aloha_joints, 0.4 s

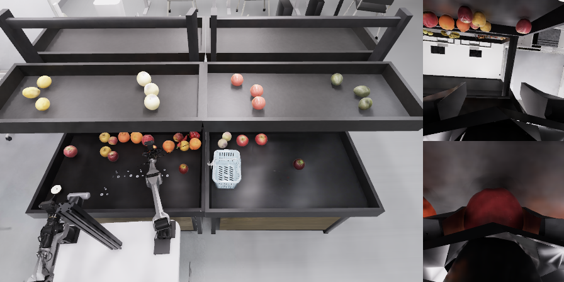R joints 14 165 -137 0 23 0, 657 -136 40, 68 15 -72, -22 97 -2, 73. L joints 3 0 2 6 14 -10, 182 312 276, 99 8 -15, -9 99 -9, 86. Camera -445 -565 1627, 60 -2 -80, -4 -100 0
[0.045, 0.000, 0.032, 0.100, 0.237, -0.177, 1.00, 0.239, 2.888, -2.385, -0.009, 0.395, 0.008, 0.85]

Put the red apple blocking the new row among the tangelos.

[0.045, 0.000, 0.032, 0.100, 0.237, -0.177, 1.00, 0.240, 2.872, -2.365, -0.007, 0.398, 0.008, 1.00]
